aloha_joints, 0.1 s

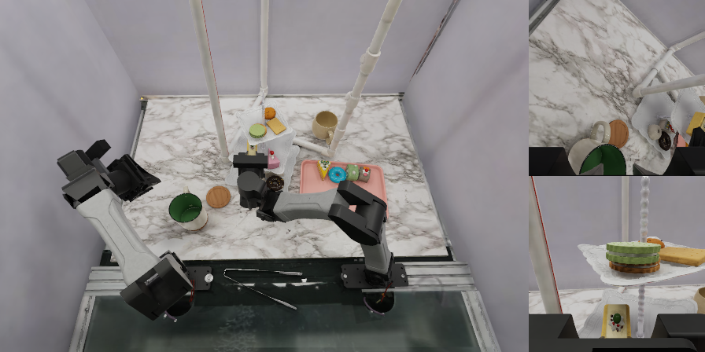R joints 65 115 70 44 66 3, 347 74 182, 100 -2 0, -2 -100 -4, 22. L joints 40 61 69 -70 38 -2, 210 344 243, 68 -23 -69, 31 -77 56, 32. Camera -167 42 961, 49 -1 -87, -1 -100 0
[0.700, 1.063, 1.212, -1.220, 0.662, -0.039, 0.43, 1.134, 2.004, 1.221, 0.773, 1.154, 0.045, 0.30]

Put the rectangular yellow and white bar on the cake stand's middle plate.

[0.700, 1.063, 1.212, -1.220, 0.662, -0.039, 0.44, 1.120, 2.041, 1.244, 0.808, 1.139, 0.053, 0.21]
